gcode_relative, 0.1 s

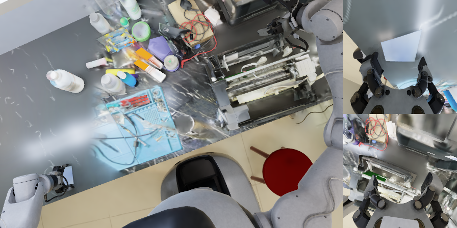R 557 -454 245, 50 20 -84, 37 -93 0, 121. L 280 551 13, 0 -1 -100, 99 -12 0, 96. Camera 276 -103 1005, 12 10 -99, -31 -94 -13

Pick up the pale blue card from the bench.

T2 G91 G1 X0.2 Y0.4 Z-0.3 A0.0 B0.0 C0.0 S94.8
